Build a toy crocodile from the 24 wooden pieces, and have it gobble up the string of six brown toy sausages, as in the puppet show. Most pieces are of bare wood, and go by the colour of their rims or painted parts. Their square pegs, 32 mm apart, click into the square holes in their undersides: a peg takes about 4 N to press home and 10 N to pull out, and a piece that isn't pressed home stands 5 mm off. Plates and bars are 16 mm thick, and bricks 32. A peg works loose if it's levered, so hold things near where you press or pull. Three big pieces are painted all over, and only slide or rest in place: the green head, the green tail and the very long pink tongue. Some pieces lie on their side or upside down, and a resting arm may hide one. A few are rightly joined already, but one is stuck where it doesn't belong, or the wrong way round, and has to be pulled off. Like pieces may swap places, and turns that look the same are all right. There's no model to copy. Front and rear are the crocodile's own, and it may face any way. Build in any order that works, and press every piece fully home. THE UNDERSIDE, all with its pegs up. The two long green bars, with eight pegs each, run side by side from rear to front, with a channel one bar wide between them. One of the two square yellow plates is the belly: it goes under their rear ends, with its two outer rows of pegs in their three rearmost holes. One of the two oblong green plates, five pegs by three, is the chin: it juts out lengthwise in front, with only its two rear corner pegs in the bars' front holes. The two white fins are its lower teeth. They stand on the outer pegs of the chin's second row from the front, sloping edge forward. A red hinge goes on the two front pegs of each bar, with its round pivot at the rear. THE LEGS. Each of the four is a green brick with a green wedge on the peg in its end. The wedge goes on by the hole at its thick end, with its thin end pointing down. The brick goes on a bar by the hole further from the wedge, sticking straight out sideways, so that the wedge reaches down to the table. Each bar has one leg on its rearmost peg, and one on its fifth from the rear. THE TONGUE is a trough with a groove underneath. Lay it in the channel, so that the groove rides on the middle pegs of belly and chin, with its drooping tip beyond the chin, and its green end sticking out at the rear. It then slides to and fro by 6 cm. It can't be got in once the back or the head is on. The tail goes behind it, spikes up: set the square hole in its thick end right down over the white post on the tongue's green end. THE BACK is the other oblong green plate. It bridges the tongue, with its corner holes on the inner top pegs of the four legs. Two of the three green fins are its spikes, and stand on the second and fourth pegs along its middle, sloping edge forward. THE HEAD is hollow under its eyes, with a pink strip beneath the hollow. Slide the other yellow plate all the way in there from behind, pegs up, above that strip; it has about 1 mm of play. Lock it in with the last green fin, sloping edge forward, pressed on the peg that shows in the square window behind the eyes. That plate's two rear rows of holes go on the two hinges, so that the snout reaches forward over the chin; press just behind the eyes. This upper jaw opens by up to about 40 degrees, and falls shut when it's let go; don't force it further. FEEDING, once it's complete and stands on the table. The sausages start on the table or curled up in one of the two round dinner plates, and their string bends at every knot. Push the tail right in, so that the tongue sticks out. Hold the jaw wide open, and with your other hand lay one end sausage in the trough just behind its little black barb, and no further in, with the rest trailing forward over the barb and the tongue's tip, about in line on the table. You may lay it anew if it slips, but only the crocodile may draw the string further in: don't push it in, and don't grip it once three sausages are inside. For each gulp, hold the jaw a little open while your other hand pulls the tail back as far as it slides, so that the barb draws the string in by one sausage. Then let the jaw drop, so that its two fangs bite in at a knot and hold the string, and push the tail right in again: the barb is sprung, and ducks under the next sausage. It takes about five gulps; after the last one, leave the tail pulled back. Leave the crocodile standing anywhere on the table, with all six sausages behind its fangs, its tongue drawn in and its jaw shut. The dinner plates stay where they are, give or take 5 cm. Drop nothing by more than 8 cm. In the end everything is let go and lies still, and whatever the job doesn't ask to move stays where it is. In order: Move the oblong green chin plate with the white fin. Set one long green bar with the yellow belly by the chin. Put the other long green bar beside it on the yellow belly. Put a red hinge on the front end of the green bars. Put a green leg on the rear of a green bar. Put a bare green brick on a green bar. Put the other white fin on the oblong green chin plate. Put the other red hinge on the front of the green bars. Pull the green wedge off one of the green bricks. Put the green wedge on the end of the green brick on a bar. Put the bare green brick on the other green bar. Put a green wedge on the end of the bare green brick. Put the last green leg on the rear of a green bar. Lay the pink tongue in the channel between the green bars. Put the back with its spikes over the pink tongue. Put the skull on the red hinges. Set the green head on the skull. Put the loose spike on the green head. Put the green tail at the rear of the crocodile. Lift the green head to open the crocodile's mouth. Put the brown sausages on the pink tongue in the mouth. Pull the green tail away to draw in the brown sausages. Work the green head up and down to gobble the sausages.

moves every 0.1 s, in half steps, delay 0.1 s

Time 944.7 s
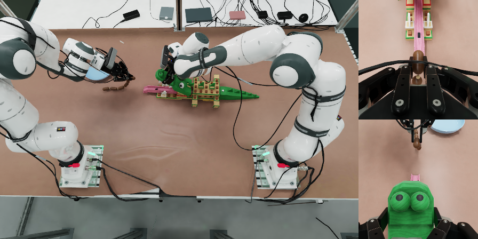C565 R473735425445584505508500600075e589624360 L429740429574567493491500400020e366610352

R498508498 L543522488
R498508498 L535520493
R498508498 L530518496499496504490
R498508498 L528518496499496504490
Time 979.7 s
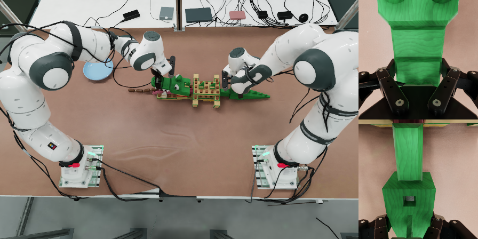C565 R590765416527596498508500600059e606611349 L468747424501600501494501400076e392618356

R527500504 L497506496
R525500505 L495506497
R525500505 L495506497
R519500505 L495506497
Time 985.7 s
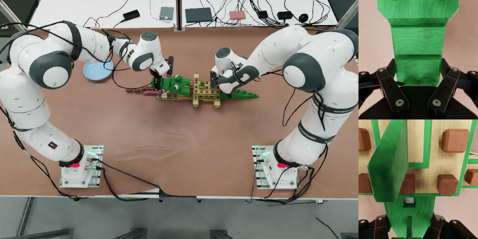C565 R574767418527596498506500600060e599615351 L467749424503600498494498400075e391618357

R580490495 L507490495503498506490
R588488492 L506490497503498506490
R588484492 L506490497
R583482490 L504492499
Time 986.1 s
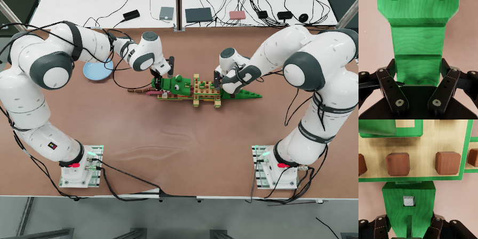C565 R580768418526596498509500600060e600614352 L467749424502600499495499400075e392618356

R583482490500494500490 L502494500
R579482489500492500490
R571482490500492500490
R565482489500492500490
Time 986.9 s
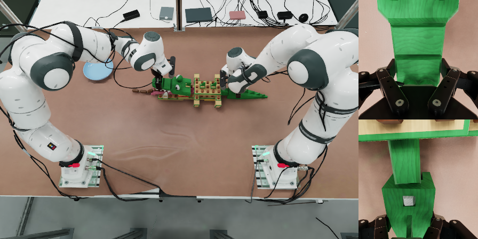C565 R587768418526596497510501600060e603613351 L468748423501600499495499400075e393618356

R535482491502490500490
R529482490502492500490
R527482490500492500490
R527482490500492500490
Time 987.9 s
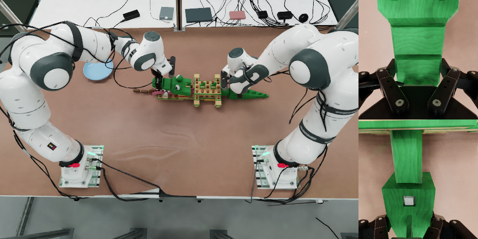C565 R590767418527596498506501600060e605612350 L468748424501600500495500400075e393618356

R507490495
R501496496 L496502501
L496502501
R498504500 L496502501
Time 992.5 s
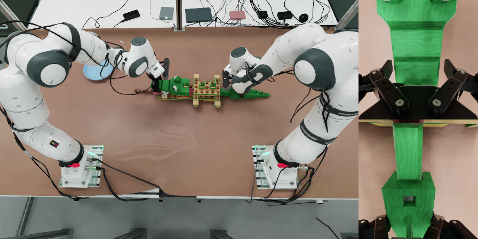C565 R590765417526596498505500600060e606612349 L467754424518598499495500400088e389618358

R504500497 L502522500499500492500
R504500497 L502526498499500490500
R504500497 L504524497499500490500
L499520496
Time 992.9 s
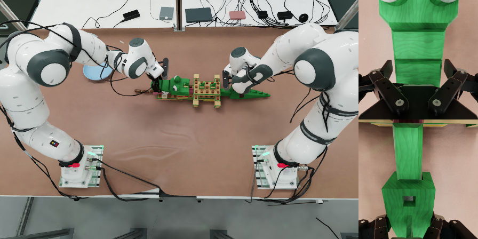C565 R590765417526596498506500600060e606612349 L468755424522597499495500400088e389618359

L499514496
L501510496
L501508496
L501508496
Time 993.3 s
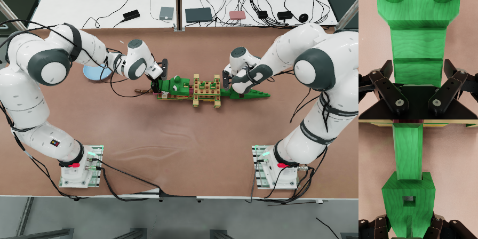C565 R590765417526596498506500600060e606612349 L468756424523597499495500400088e389618360

L500508498
L500506500
L500504500
hold
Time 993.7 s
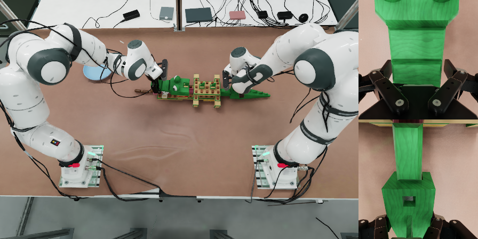C565 R590765417526596498506500600060e606612349 L468757423524597498495500400088e388619360

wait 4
R496502499
R488506500
R476506499
R462506501
R448506503
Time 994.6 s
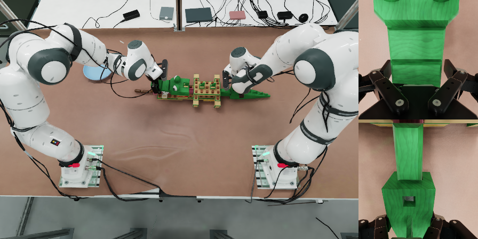C565 R590766417527596497506501600060e606612349 L468757423524597498495500400088e388619360

R435504509
R423506511
R411506517
R418508520505496503490
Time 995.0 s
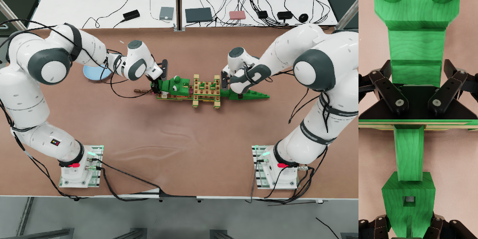C565 R587765415527596496507502600060e605612349 L468757423524597498495500400088e388619360

R418510522505496503490
R424510521505498503490
R430510522
R432510522
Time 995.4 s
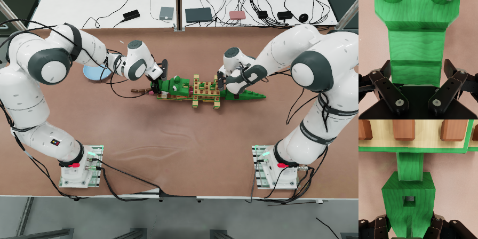C565 R582765415527596496507502600060e603612349 L468757423524597498495500400088e388619360

R432508522
R436508521
R440510521
R443510522
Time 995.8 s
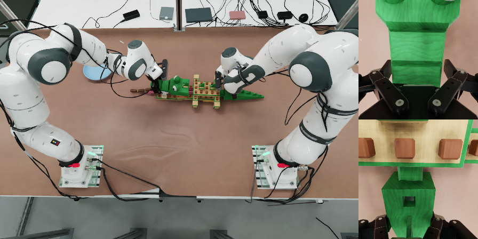C565 R580765415527596496507502600060e602613349 L468757423524597498495500400088e388619360

R447510522
R449510521
R456510520
R464510519
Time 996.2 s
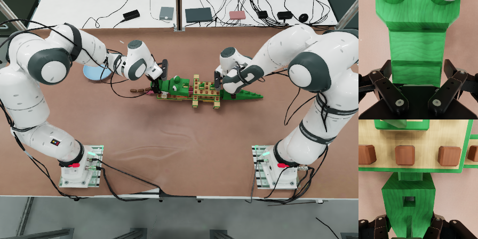C565 R578765416527596496507502600060e602613350 L468757423524597498495500400088e388619360

R468510519
R474508518
R474508518
R474506518
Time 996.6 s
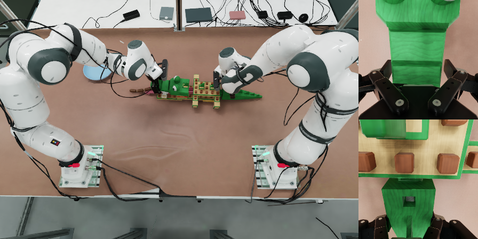C565 R578765416527596496507502600060e601613350 L468757423524597498495500400088e388619360

R474506518
R474506518
R476506516
R484506512
R489506510
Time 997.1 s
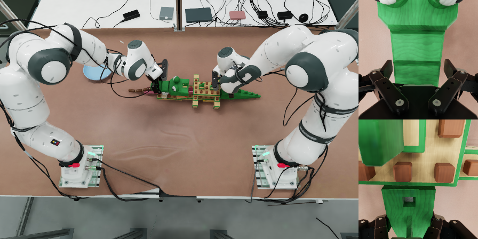C565 R575766417527596497506501600060e600614350 L468757423524597498495500400088e388619360

R493504509
R495502509
R495500509
R495500509
R490502503 L494502501500502500500
R483504496502502502490 L488506502500504498500
R485504496 L488506502500504498460
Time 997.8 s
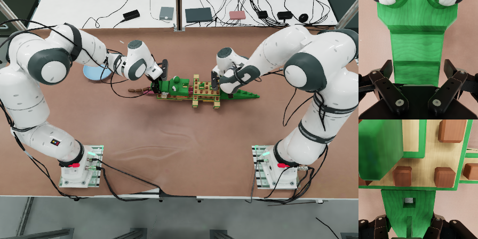C565 R575766417527596497506501600060e599614351 L468757423524597498494500400088e388619360

R488504498 L488506502500504498460
R493504497 L492506499500502498460
R497502496 L493506497498502498460
R497502496 L493506497498500498460
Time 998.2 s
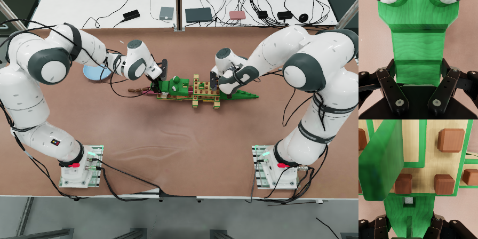C565 R573767417526596498507500600060e599615351 L467757424524597499493500400076e388619360

R497502496 L493506497498500498460
R497502496 L494504499
R497502496 L493504497
R497502496 L493504497
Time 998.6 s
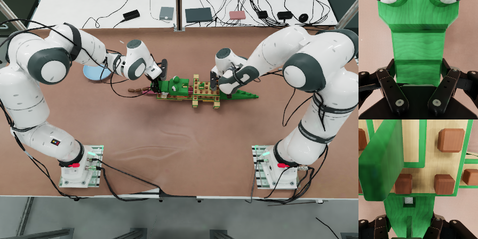C565 R573767417526596498507500600060e599615351 L467757424525597498493500400076e388619361

L495504497
L496506499
L496506499
R493500497 L496512499499500494490
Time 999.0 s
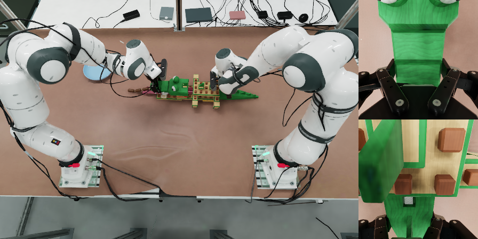C565 R573767417526597498507500600060e599615351 L467757424525597498493499400076e387619361

R488500498 L498520498499500490490
R480500499 L498520498501500492490
R474498500 L496520499
R472498500 L498518498
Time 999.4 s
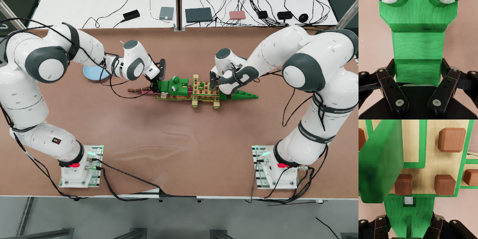C565 R573767417526597498507500600060e599615351 L467757424529596498493500400076e386619361

R470498500 L498518498
R470498500 L498518498
R470498500 L498518498
R476498499 L498518498
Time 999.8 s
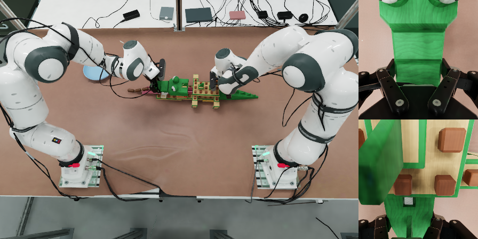C565 R573767417526596498507501600060e598615351 L467757424529596498493500400076e386619361

R482498501 L498518498
R488498500 L498518498
R494498499 L498518498
R498498498 L498518498
L498518498
L498518498
L498518498
L498518498
L498518498
L498518498
L498518498
L498518498
R498496498 L500496498499500510490
R500494498 L502474500501500518490
R500494498 L504462499502500528490
R500494498 L506450499503500534490
R502494498 L512440500505500538490
R502494498 L514434502507500537490
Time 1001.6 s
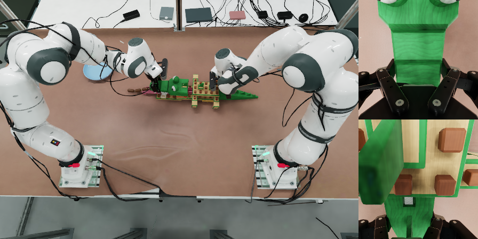C565 R572767417526596498507500600060e598615351 L466754423517598497493498400076e389618359

R512494498 L514446502506500527490
R524494497 L512460502506500517490
R538494497 L510472503505500509490
R552494495 L510478503505500507490
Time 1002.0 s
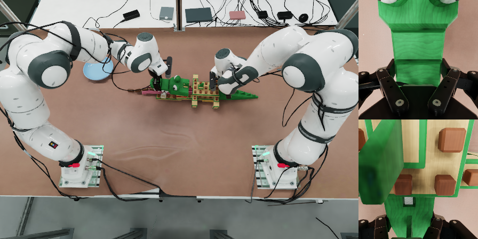C565 R572767417526597498507500600060e599615351 L467750423509600497493497400076e390618357

R568492494 L510478503505500507490
R584490492 L510478503505500507490
R596488490 L510480503505500507490
R600488492 L508484503505500503490
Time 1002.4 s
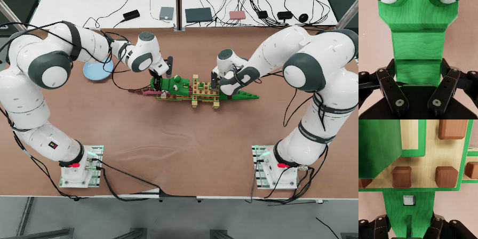C565 R575768417524597498509499600060e600614351 L467749423505600498494498400076e391618356

R592488493497496496490 L507488503
R584488492497494496490 L505492503
R578488493499494494490 L503496504
R572488494499494494490 L503500504
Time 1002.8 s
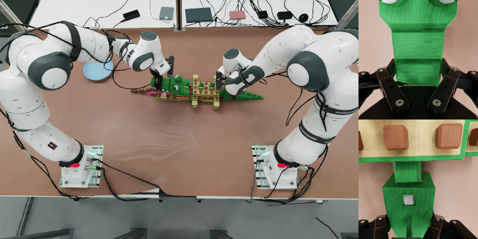C565 R581768416524597498510500599060e602613350 L468748423505600499493499400076e391617355

R572486494499494494490 L501500504
R570488494497494494490 L501500504
R568486494497492494490 L501500504
R562486495497492494490 L501500504
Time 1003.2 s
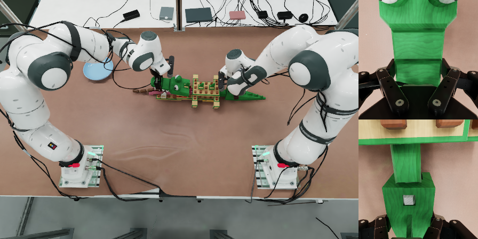C565 R584768416524597498510500599060e603613350 L468748423505600499493499400076e391617355

R558486494499492494490 L501500504
R548486495499492494490 L501500504
R542486496499492496490 L501500504
R540486496499494496490 L501500504
